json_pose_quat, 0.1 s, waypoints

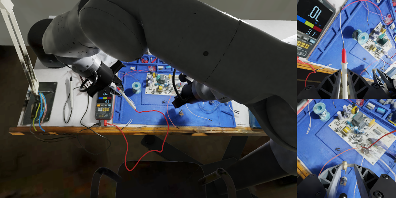R 266 248 55, 34 24 -91, 43 -90 -8, 21. L 305 441 103, -21 -44 -87, 43 -84 33, 11. Camera -69 440 762, 45 -11 -89, -23 -97 0
{"right": {"position": [0.266, 0.248, 0.055], "rotation": [0.084, -0.955, -0.207, -0.195], "gripper": 0.021}, "left": {"position": [0.305, 0.441, 0.103], "rotation": [0.203, 0.948, 0.193, -0.150], "gripper": 0.011}}

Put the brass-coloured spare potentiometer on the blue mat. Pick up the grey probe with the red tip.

{"right": {"position": [0.276, 0.254, 0.023], "rotation": [0.080, -0.955, -0.208, -0.195], "gripper": 0.000}, "left": {"position": [0.284, 0.428, 0.105], "rotation": [0.229, 0.922, 0.255, -0.182], "gripper": 0.000}}
